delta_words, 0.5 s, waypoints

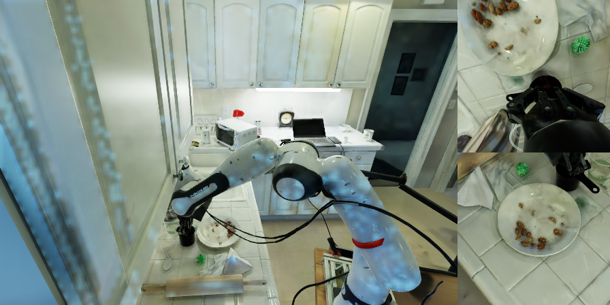R -188 747 753, 0 100 0, -24 0 -97, 16. Camera 792, 0 41 91, 100 0 0

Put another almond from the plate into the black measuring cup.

R right 36 up 55 away 17 tipaway 5 cw 4 tipright 2 open 1
